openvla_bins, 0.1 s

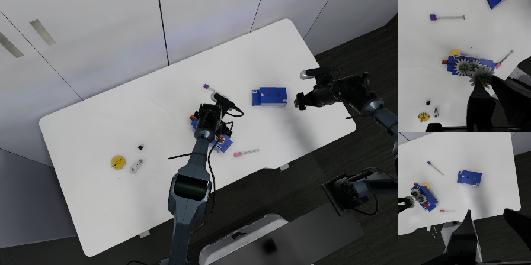R 362 -104 1033, -14 7 99, 97 -20 15, 70. L 55 -17 1121, 10 18 98, 85 50 -17, 28. Camera 1229, 2 -26 -96

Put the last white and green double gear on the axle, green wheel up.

130 128 127 130 129 126 183 128 129 129 128 128 129 30
